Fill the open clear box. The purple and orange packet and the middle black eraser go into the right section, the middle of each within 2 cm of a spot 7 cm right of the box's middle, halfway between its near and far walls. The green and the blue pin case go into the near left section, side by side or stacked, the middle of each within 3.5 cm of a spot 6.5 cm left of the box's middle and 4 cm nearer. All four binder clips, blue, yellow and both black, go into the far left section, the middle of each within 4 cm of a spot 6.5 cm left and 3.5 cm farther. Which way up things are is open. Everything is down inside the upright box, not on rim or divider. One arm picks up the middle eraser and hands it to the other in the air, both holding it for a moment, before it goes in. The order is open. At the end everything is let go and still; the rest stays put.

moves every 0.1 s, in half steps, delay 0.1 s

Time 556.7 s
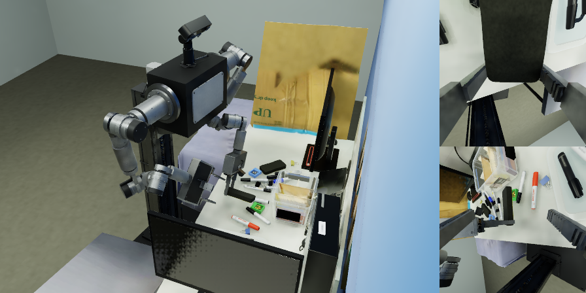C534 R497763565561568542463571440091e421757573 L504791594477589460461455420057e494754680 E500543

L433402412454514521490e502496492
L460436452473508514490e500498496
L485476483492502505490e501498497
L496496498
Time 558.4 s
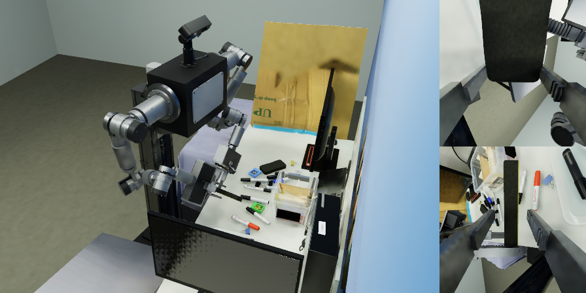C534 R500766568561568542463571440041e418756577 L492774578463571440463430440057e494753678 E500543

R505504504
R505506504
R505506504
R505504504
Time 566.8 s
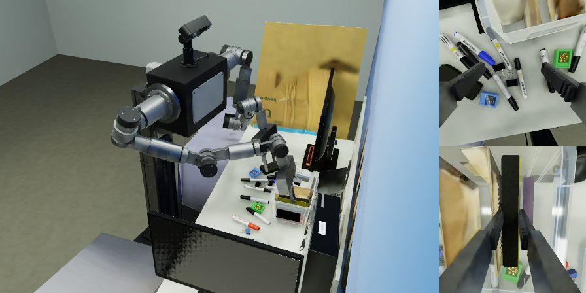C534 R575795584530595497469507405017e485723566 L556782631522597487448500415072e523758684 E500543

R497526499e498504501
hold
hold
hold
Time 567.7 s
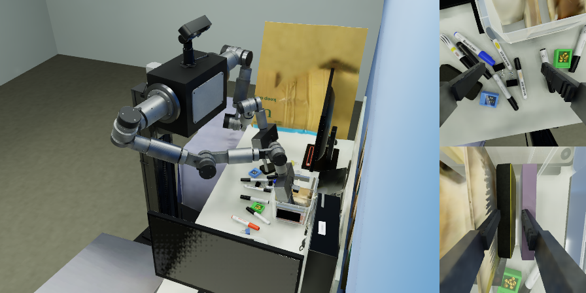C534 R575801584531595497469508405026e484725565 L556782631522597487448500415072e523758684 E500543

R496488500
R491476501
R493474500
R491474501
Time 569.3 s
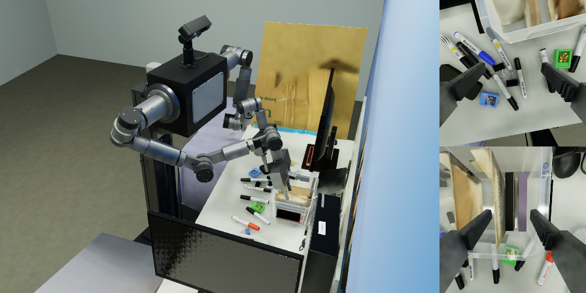C534 R569783584531595498469508405055e482728565 L556782631522597487448500415072e523758684 E500543

R500498500500500500530
R500500500500500500517
hold
hold
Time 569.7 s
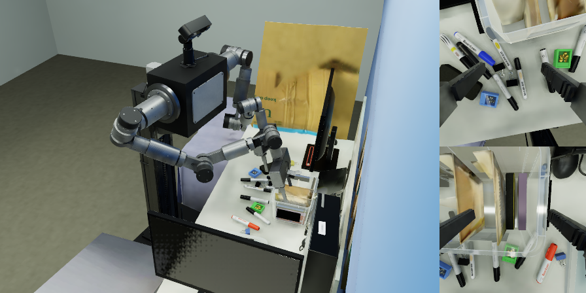C534 R569782584531595498469508405091e482729565 L556782631522597487448500415072e523758684 E500543

hold
R497498495e501500497
R486496481502502503500e497506488
R471496464505504508500e493514474
R454494449508506509500e486524462
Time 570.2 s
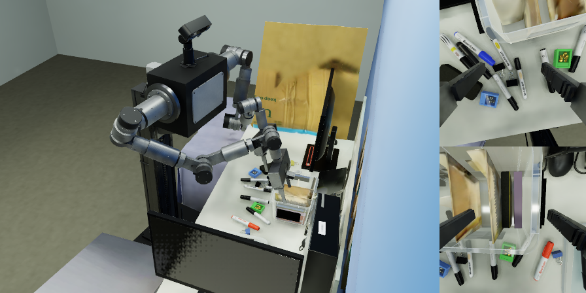C534 R567782581529596498468508406091e481730562 L556782631522597487448500415072e523758684 E500543

R436492436508506509500e476534451
R420490428507506512500e471536445
R406488422507504515500e466536441
R392488421506502513500e459538438
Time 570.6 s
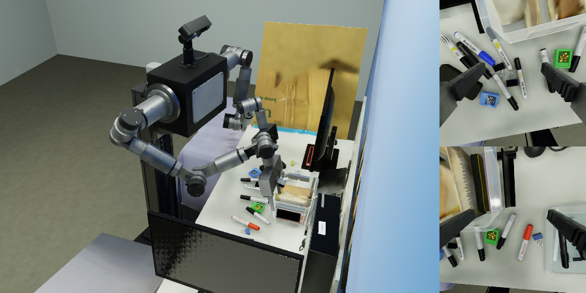C534 R552780567521598503463511408091e476737552 L556782631522597487448500415072e523758684 E500543

R381490423503502512500e451538436
R372492424500500514500e448534438
R369490433497496514500e446530444
R372490438496496512500e447526448
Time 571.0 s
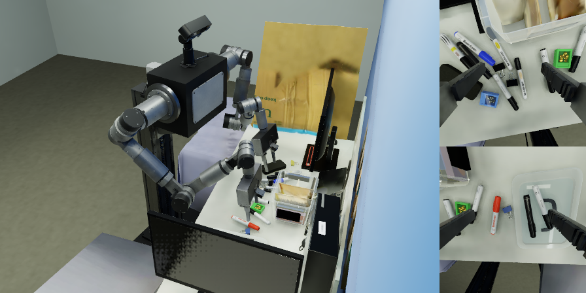C534 R526777551511599504462508408091e466744539 L556782631522597487448500415072e523758684 E500543

R386492449496494512500e451520455
R402496460493494511500e459514464
R424496472494496509500e470510474
R456496483496498505500e481504484
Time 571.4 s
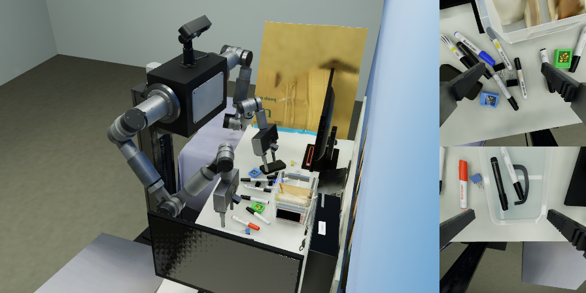C534 R503776541502600501466501406091e457749531 L556782631522597487448500415072e523758684 E500543

R484498493e494502494
hold
hold
hold
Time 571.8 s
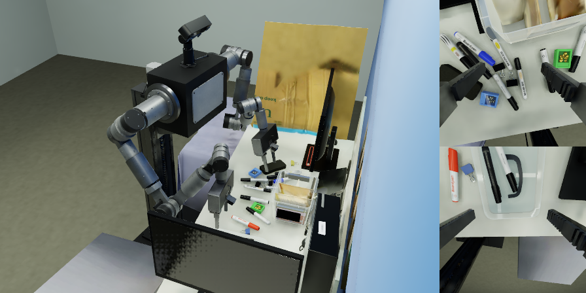C534 R499776540501600499466500406091e455749529 L556782631522597487448500415072e523758684 E500543

hold
L493506481500510500500e498498497
L472524433499538498500e494496490
L446544387499564498500e491494482
L426558374500572500500e491492478
L422558390498564501500e489492479
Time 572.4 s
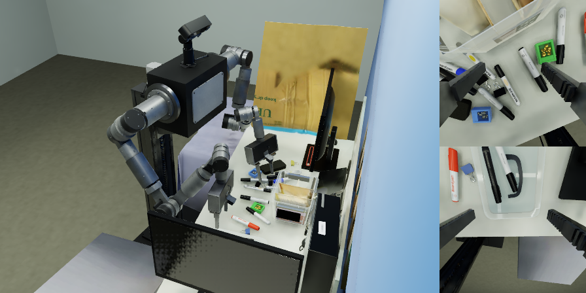C534 R499776540501600499466500406091e455749529 L548789614517597481422501438072e522757682 E500543

L445540435499542503500e493496488
L478514476498516501500e497498495
L497500495
hold
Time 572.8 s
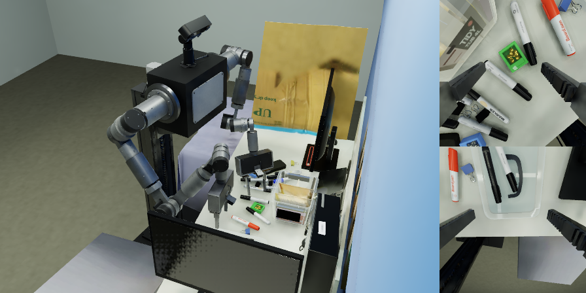C534 R499776540501600499466500406091e455749529 L539796602510596476408500460072e521756679 E500543

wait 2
L495502489500504500500e502496492
L487506461502516499500e509490476
L478512431501530497500e517480459
L471516408499540498500e524474447
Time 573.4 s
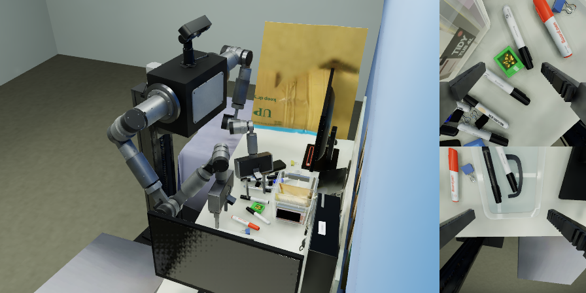C534 R499776540501600499466500406091e455749529 L537797596509597476405501468072e522755675 E500543

L464520400500546500500e526466439
L463518403498546501500e525460438
L465516413498542501500e522458441
L469514427498534501500e519460448
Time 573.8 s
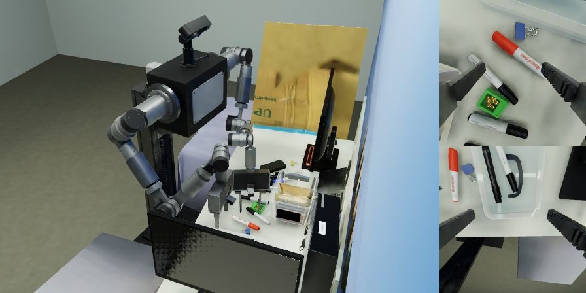C534 R499776540501600499466500406091e455749529 L529802576500597474400501502072e527748663 E500543

L476510447498524501500e515466460
L488504470498514501500e509478476
L496500490e504492491
hold
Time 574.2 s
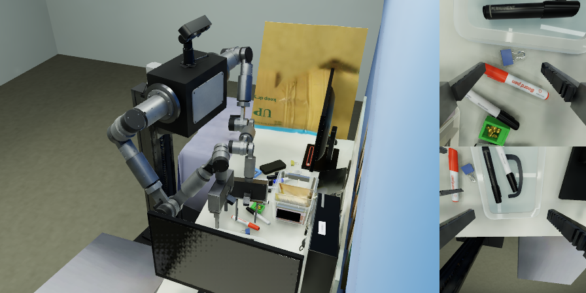C534 R499776540501600499466500406091e455749529 L525804566495596473402500518072e530742656 E500543

hold
hold
hold
L501510497500500500484
L500518496500502500484
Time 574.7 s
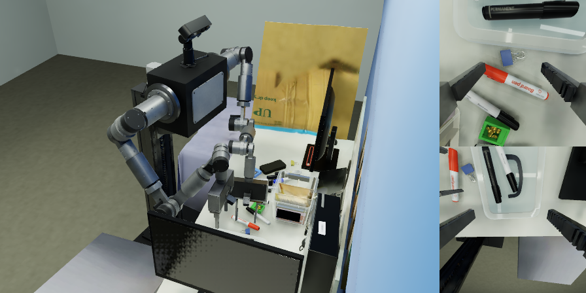C534 R499776540501600499466500406091e455749529 L525805566495596473402500518068e529742656 E500543

L500518496502502499492
L500518496e474500495
L500516496e468504498
L495514496
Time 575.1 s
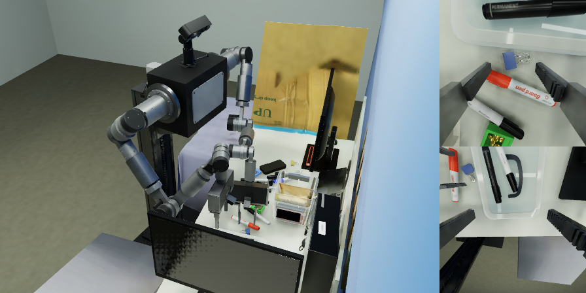C534 R499776540501600499466500406091e455749529 L525808565496596474402501519057e528742655 E500543

L498512497
L499508498
L499508498
L501508497
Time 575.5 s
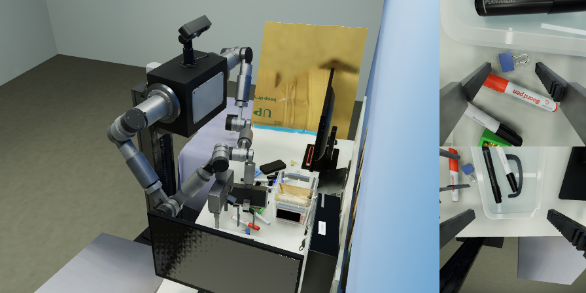C534 R499776540501600499466500406091e455749529 L525811564496596474402501519056e526742655 E500543

L501508497e486500500
L499508498e483500499
L496506498
L499506498
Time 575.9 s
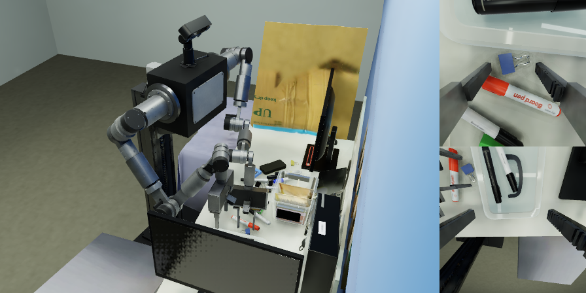C534 R499776540501600499466500406091e455749529 L525813564496596474402501519056e524742654 E500543

L501506497
L501506497
L499506498
L499506498
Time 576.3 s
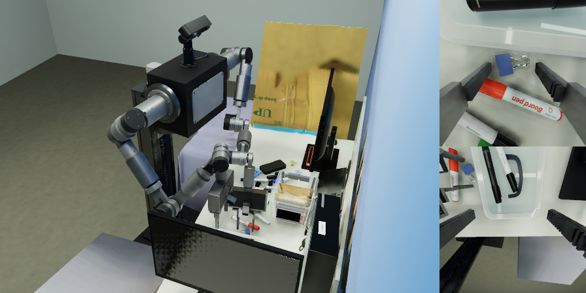C534 R499776540501600499466500406091e455749529 L524815563495596474402500519056e524741654 E500543

L501506497
L501506497
L499508498
L499506498
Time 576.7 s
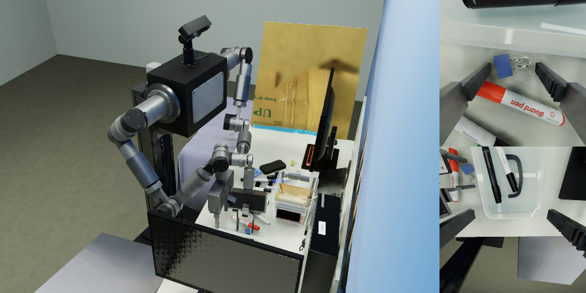C534 R499776540501600499466500406091e455749529 L524816563495596474402500519056e523741654 E500543

L499502498498500501460
L500500500500500500460
L500500500500500500460
L500500500500500500460
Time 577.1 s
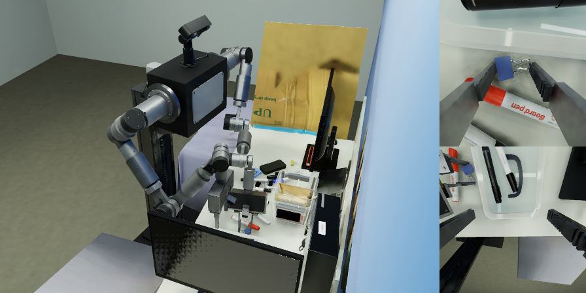C534 R499776540501600499466500406091e455749529 L524817562495596473402500519042e523741654 E500543

L500500500500500500460
L502498499500500500460
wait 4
L504488500e504498500
L515456498500498500490e517494497
L526416496498496501490e531488493
